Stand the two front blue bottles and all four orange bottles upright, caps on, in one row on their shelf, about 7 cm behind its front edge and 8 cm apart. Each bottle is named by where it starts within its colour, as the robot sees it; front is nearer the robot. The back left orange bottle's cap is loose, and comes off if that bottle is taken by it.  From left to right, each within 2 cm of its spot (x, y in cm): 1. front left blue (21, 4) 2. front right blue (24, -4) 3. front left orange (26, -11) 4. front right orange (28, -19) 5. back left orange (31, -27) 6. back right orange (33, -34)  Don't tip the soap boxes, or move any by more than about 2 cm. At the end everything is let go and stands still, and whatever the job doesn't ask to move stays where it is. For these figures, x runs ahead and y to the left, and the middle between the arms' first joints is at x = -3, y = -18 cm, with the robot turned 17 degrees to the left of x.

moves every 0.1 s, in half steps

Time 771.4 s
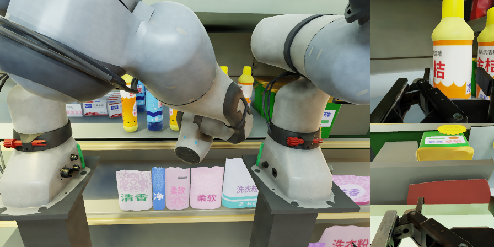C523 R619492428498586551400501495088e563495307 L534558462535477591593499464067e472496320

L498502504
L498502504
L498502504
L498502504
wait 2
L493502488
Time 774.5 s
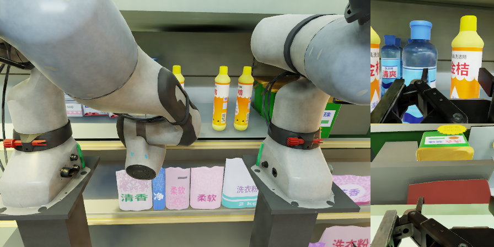C523 R619492428498586551400501495088e563495307 L483556448507474596600496492072e452484309

L460504473493494510500
L460504473493494510500
L464504474493496510500
L470504474493496510500
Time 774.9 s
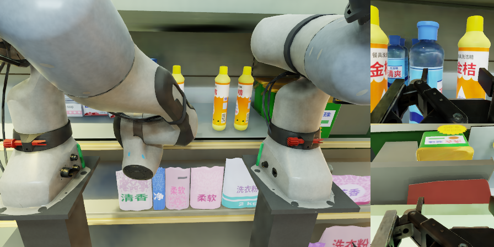C523 R619492428498586551400501495088e563495307 L480556448506474596600496493072e451483309

L475504476493496510500e497444522
L477504477493496510500
L479506477493496510500
L479506477493496510500
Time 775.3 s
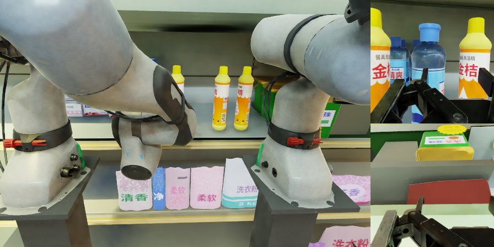C523 R619492428498586551400501495088e563495307 L479555447506474596600497493072e451482309

L481508479494498508500
L489512481492498505500
L497512486492498501500
L503512490492500501500
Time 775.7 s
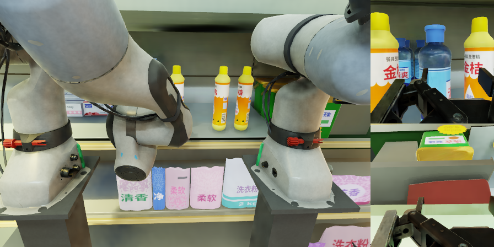C523 R619492428498586551400501495088e563495307 L476556445505476597600500495072e450477311

L504508494
L504504500
L506500504
L506498506
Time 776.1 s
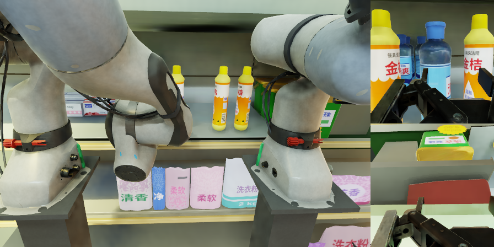C523 R619492428498586551400501495088e563495307 L476557444505478597600500495072e450475312

L508498506
L508498504
L508498504
L506498502
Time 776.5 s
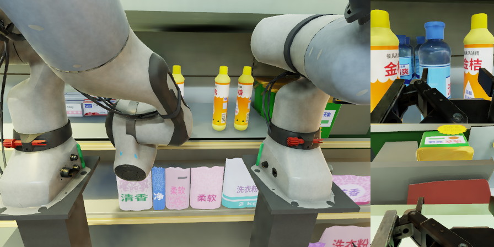C523 R619492428498586551400501495088e563495307 L476557445505478597600500495072e451475312

L506498502
L504500502
L504500502
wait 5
L490502499500498498500
L476502499
L452502497500492498500
L426502497500490498500
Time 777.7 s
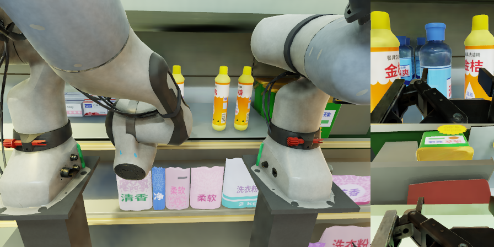C523 R619492428498586551400501495088e563495307 L475556445505477597600501495072e451475312

L402504496500484498500
L384504493500482498500
L386506495498480498500
L392506495498478498500
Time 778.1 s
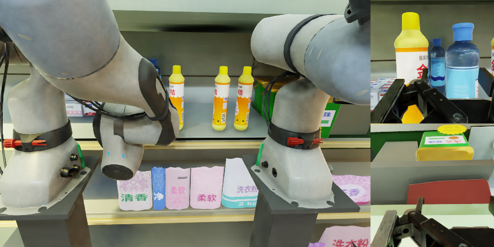C523 R619492428498586551400501495088e563495307 L463556446499475597600501501072e450476312

L406506500496476496500
L418508505496474496500
L431510518494474496500
L438510528494476496500e550494533
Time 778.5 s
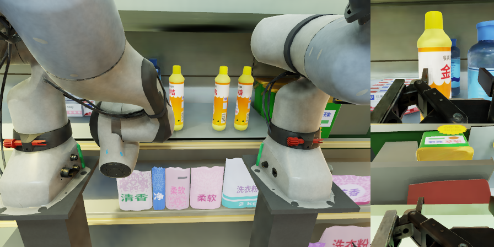C523 R619492428498586551400501495088e563495307 L455556449491475597600501509072e453476313

L450508523496480496500e542494531
L462506528496484496500
L476506531496490498500
L486506529
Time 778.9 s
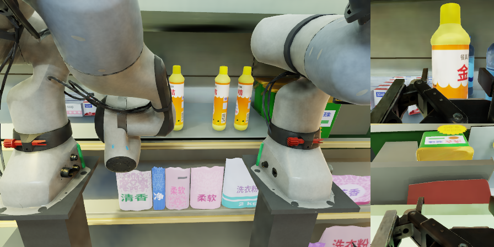C523 R619492428498586551400501495088e563495307 L450556453483477596599500517072e459476317

L490504527
L490502525
L493502520
L495502516
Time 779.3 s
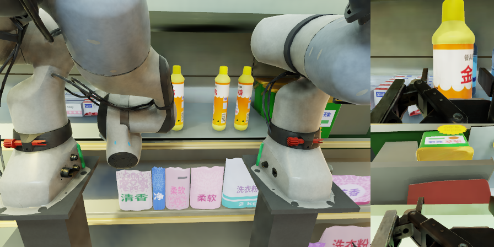C523 R619492428498586551400501495088e563495307 L449557456482478596598500518072e461477318

L495502510e512516503
L498502508e512512503
L498504506
L496504506
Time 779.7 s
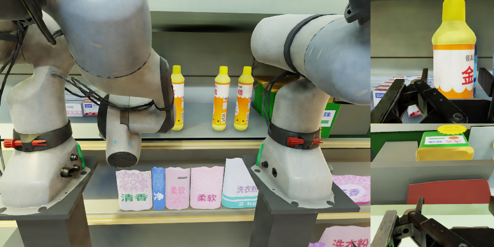C523 R619492428498586551400501495088e563495307 L449556456483478596598500518072e462478318

L498504504
L500504504502500500460
L502502502502500500460
L504502500502502500460
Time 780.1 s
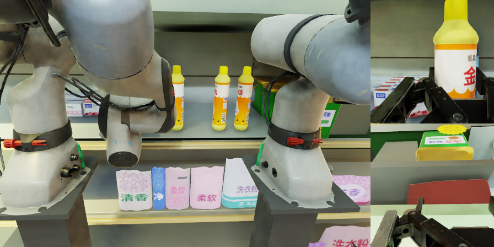C523 R619492428498586551400501495088e563495307 L448556457482477596598499518055e462478318

L502502498500502500460
L502502498500502500460
L502502498500502502460
L502502498500500502460
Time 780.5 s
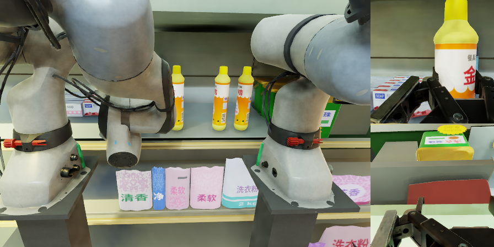C523 R619492428498586551400501495088e563495307 L448556457482477596598499518046e463479318

L502502498
L502502498
L500502496
L500502496
L500498496
L500492498
L500486498
L500480498
L500482498
L500482496e489466509
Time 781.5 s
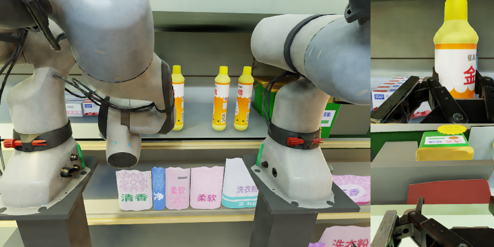C523 R619492428498586551400501495088e563495307 L449556457483477596598500517046e463479318

L500482496e489466509
L498482496
L496482496
L496482496
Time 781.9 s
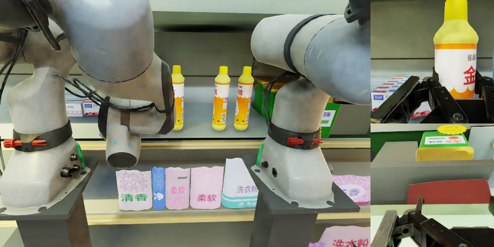C523 R619492428498586551400501495088e563495307 L449556457484477596599500517046e463479318

L496482496
L494482496
L492482496
L490482497
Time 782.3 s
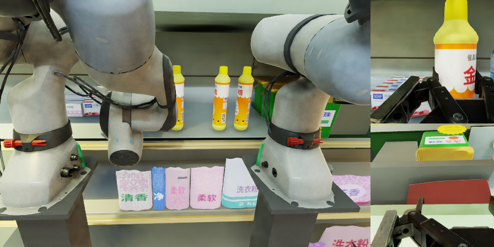C523 R619492428498586551400501495088e563495307 L450555457482478596598499518046e462476319

L490486497
L494492500
L498496500
hold
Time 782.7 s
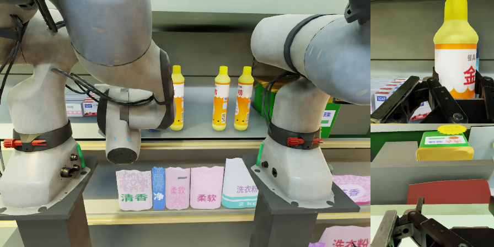C523 R619492428498586551400501495088e563495307 L448554456482478596598500519046e461474319

L504500502
L504500502
hold
L509500489
L512500473
L527502454500502498490
L538506436
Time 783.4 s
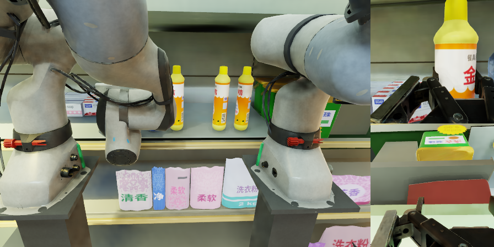C523 R619492428498586551400501495088e563495307 L450553455484476596599501517046e460473319

L555510429498500496490
L568512430
L549512447
L555512459498496496490
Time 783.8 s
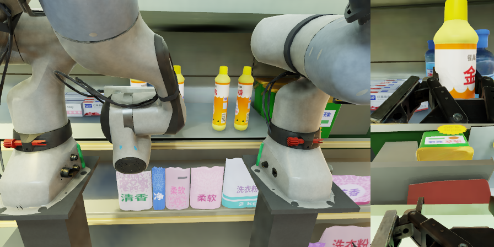C523 R619492428498586551400501495088e563495307 L461553446487477596599501513046e454467319

L562510470498496496490
L564510476
L577508483500498496490
L585508489
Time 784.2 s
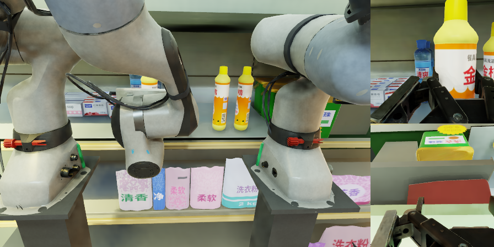C523 R619492428498586551400501495088e563495307 L471553443489477597599501511046e454466320

L586506497500498496490
L592506506
L599506516502500498490
L601506522
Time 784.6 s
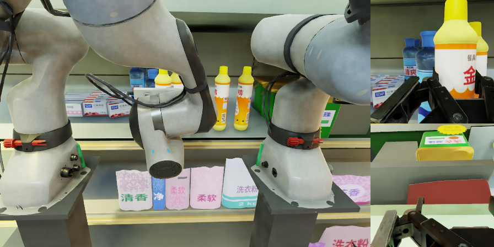C523 R619492428498586551400501495088e563495307 L483553442489479597599500512046e456466321

L606506529504504500490
L610506535506506500490
L598506532506506500490
L598510542506506500490
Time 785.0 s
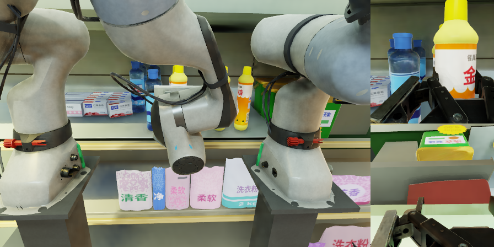C523 R619492428498586551400501495088e563495307 L495552445490479597599500511046e461468323

L599514550506508500490e549580491
L594516566504508500490e555586493
L586516573504508500490
L568514564504506502490
